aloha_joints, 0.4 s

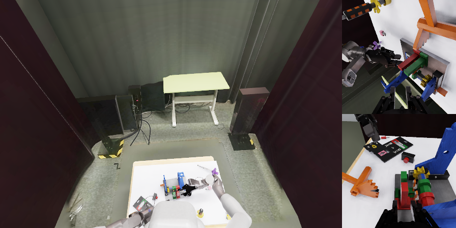R joints 26 32 -47 -57 16 -21 69, 358 -77 81, -12 87 -48, 99 13 -3, 25. L joints -13 63 72 -119 79 5 -6, 279 41 160, 47 -72 -51, 8 62 -78, 21. Camera -55 -9 1386, 71 -2 -71, -6 -100 -3
[-0.223, 1.096, 1.259, -2.068, 1.386, 0.093, -0.108, 0.29, 0.448, 0.560, -0.822, -0.989, 0.277, -0.374, 1.210, 0.35]

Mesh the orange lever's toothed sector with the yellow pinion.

[-0.490, 0.935, 1.219, -2.166, 0.944, -0.315, -0.845, 0.40, 0.359, 0.744, -0.867, -1.241, 0.366, -0.178, 0.985, 0.35]
